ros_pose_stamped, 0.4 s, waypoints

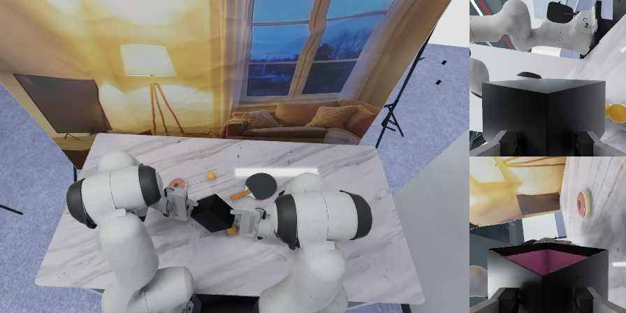R 311 -5 181, 20 98 -1, -15 2 -99, 43. L 337 148 180, -19 -98 -1, -13 4 -99, 41. Camera -106 -9 1217, 57 1 -82, 5 -100 2
right_pose: {position: {x: 0.3111, y: -0.0054, z: 0.1812}, orientation: {x: -0.700, y: 0.124, z: -0.018, w: 0.703}}
right_gripper: {position: 0.0427}
left_pose: {position: {x: 0.3366, y: 0.1483, z: 0.1796}, orientation: {x: -0.021, y: -0.710, z: 0.694, w: 0.116}}
left_gripper: {position: 0.0406}

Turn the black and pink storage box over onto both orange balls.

right_pose: {position: {x: 0.3199, y: 0.0074, z: 0.1746}, orientation: {x: -0.581, y: 0.405, z: 0.298, w: 0.640}}
right_gripper: {position: 0.0423}
left_pose: {position: {x: 0.3406, y: 0.1293, z: 0.1758}, orientation: {x: 0.296, y: -0.642, z: 0.582, w: 0.401}}
left_gripper: {position: 0.0402}
